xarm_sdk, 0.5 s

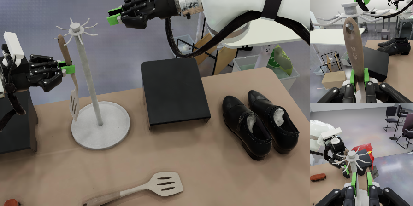R 635 51 436, 22 93 -31, 97 -23 0, 22. L 614 189 314, 30 -93 -21, -95 -31 -1, 18. Camera -10 93 857, 63 -14 -76, -22 -97 0
right.set_servo_cartesian([634.8, 51.1, 435.9, -180.0, -72.2, 76.6])
right.set_gripper_position(218)
left.set_servo_cartesian([614.1, 189.4, 313.5, -178.1, -78.0, -74.0])
left.set_gripper_position(174)

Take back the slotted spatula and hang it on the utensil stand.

right.set_servo_cartesian([634.8, 51.1, 435.9, -179.9, -72.3, 76.5])
right.set_gripper_position(216)
left.set_servo_cartesian([614.1, 189.4, 314.0, -177.9, -78.2, -74.2])
left.set_gripper_position(408)
